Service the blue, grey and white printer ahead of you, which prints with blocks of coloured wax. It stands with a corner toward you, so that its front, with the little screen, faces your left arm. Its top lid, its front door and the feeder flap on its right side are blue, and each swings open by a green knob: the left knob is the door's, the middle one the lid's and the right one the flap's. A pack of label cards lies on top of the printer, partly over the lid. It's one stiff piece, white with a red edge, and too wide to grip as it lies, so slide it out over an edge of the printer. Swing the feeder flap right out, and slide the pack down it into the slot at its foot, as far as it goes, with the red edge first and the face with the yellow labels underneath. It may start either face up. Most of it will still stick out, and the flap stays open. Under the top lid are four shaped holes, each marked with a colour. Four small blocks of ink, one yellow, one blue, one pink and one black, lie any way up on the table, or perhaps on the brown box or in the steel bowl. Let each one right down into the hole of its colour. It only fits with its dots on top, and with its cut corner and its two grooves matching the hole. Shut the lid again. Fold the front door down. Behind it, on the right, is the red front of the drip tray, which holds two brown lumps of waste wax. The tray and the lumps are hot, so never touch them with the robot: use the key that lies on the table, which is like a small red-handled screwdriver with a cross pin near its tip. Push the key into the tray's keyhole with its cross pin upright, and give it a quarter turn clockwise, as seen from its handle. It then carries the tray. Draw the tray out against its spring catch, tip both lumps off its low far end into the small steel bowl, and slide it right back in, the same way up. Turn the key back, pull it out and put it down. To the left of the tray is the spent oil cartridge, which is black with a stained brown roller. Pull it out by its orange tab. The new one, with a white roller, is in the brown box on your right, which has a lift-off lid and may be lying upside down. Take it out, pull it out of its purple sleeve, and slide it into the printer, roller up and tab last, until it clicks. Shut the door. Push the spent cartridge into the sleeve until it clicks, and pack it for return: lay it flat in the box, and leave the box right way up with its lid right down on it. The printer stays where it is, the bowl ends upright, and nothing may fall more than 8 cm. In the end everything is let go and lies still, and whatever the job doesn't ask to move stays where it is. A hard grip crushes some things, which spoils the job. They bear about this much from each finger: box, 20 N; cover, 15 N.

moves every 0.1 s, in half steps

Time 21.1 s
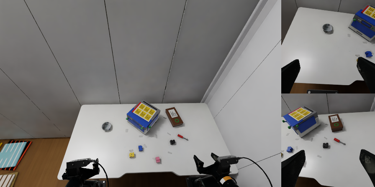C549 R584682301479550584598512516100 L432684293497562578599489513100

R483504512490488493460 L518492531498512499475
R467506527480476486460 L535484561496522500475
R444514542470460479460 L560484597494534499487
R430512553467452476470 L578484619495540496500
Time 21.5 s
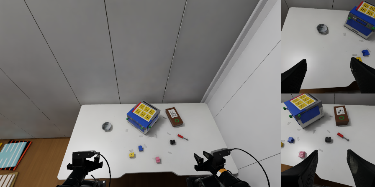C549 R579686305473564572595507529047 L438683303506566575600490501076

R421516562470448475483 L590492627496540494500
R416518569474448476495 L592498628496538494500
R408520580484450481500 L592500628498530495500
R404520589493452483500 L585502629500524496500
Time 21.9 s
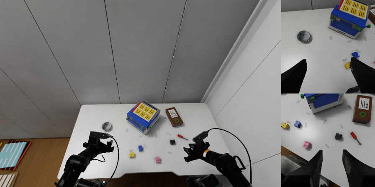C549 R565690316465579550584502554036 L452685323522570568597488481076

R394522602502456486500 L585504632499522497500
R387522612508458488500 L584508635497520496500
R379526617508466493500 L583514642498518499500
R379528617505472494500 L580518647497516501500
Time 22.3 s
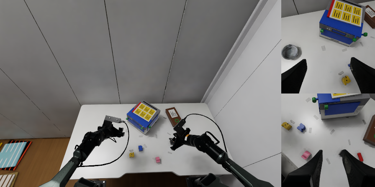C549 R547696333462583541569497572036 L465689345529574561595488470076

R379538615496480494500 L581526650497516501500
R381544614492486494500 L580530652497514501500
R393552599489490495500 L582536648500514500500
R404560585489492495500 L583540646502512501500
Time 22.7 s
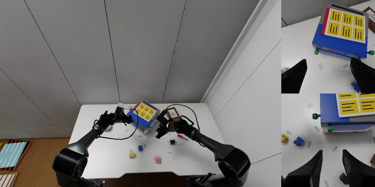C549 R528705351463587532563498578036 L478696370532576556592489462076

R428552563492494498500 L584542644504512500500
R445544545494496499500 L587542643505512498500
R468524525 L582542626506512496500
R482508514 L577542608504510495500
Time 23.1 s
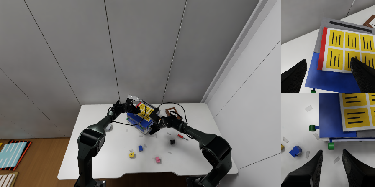C549 R521712357463589528562501579036 L491705394536575556589490456076

R490500506 L563538577502508496500
R493498505 L549530555501506498500
R494500504 L532516526
R494500504 L517502510
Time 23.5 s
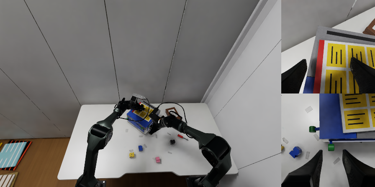C549 R520712358463589528562501579036 L497711403538575555588490454076

R496500503 L510494503
R496498503 L508494502
L506496501
L506496501
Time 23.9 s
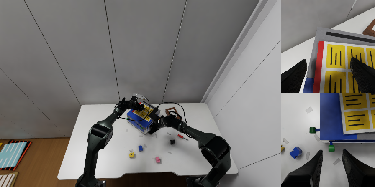C549 R520712358463589528561501579036 L498711403538574555588489454076

L506496501
L504498500
hold
hold
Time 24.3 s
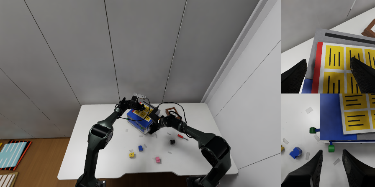C549 R520712358463588528561501579036 L498710403538574555588489453076

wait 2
L501506498
L501510498
L502516496
L502520496
L504520497
L503516499
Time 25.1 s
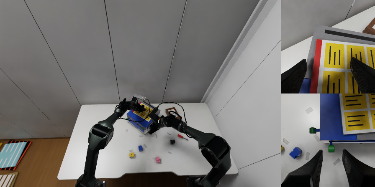C549 R520712358463588528561501579036 L499713403538575555588489454076

L502514501
L500514500
L500514500
L500514500
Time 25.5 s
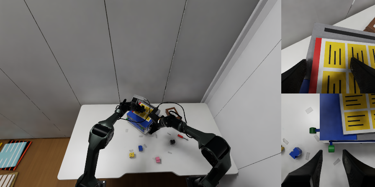C549 R520712358463588528561501579036 L499715403538575555588489453076

L500510500
L500506500
L500504500
L500504500
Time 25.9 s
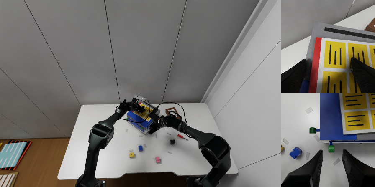C549 R520712358463588528561501579036 L499715403538575555588489453076

L500504500
L500504500
L500504500
L498504499
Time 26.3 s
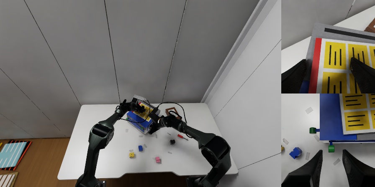C549 R520712358463588528561501579036 L499715403538574555588489453076

L498504499
L498504499
L499504497
hold
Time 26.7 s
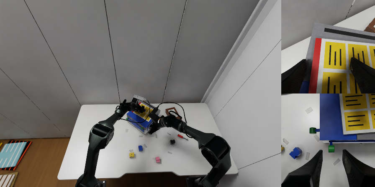C549 R520712358463588528561501579036 L499715403538574555588490453076

L500500500
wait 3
R496512503 L507500495
R493522505 L513500491
R488532507 L521500484
R488536507 L529502476
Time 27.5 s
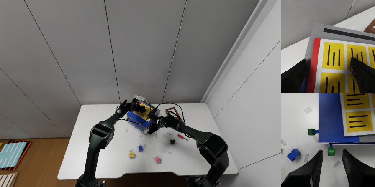C549 R518716359463588528561501579036 L500715402538574556588489454076

R488530506 L534502472
R491522505 L534502472
R495512502498500499489 L534502472
R497506501500500500489 L534502470
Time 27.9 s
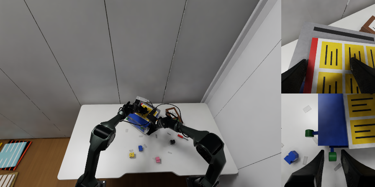C549 R517719360463589528561501579028 L505715399538574556588489454076

R500500500500500500489 L532502471
R500500500500500500494 L529502472
R501500498500500500484 L524502478
R501500498500500500487 L518502482
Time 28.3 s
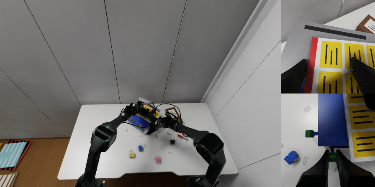C549 R517719360463589528561501579013 L508715396538574556588490454076

R511504492497500496494 L513502486
R521506484496500494494 L510502489
R533516473494500490494 L507502490
R543524465490500489490 L507502490
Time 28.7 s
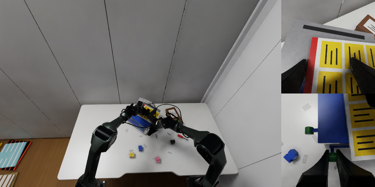C549 R519720359464589527561500579013 L509715396538574556588490454076

R547534463488500488490 L507502490
R548542461489500486490 L506502492
R541546464487500485490 L503502493
R536548471489500486490 L502502496
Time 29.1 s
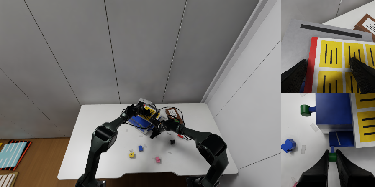C549 R524724354469592524561500579013 L510715395538574556588490454076

R528542478492500489490
R522538482493500492490
R514528489494500495490
R508518493
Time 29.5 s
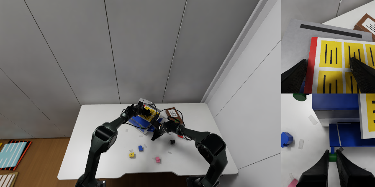C549 R527728352472594521561501579013 L510715395538574556588490453076

R507514495
R507512495
R507512495
R507512495
R504510495
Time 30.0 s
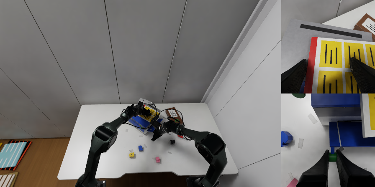C549 R527729352473594520561501579013 L510715395538574556588490453076

R504508497
R503504499
hold
hold
R501500498501500498514
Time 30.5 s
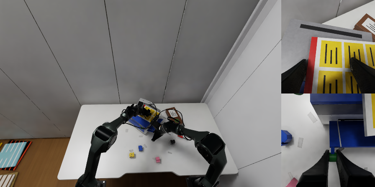C549 R528730352473594520561501579014 L510715395538574556588490453076

R501500498501500498509
R500500500500500500516 L490472506
R500498500500502500509 L482444514
R507474495500502500505 L464430492510496498500
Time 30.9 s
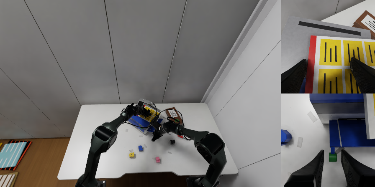C549 R528730352473594519561501579031 L509714393538577552588489453076

R512450488 L451418472522492495500
R529436505517490493500 L435412440535490492500
R544432523535478483500 L430410420541490489500
R553432547553466477500 L436420396543496485500
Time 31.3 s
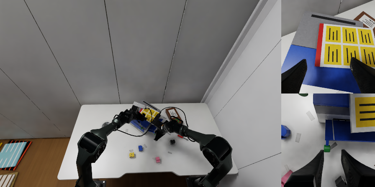C549 R532722353477593527554489583031 L498706378536571561590492456076

R553432565565456476500 L451428381544502483500
R535444575571448481500 L488452377542516482500
R523458577571442485500 L521472377538528485500
R506476563569436491500 L561494405534536490500
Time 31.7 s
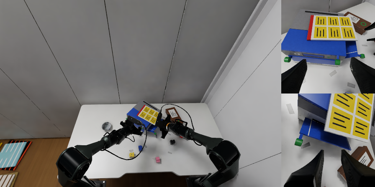C549 R538716364474581552526454585031 L496704355546559567584494447076

R496482551567434494500 L584506431529538494500
R488484534568434497500 L570510465524528496500
R485486522570434498500 L549518481519520498500
R488486516573436495500 L523506498513510495500
